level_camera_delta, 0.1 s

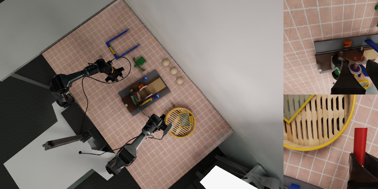R 128 1295 -27, 19 97 -13, -59 0 -81, 18. L -152 1225 294, 34 93 -11, 82 -24 52, 36. Camera 1400, 0 99 14, 100 0 0

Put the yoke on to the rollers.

R514525471499525499482 L500500500500500500501
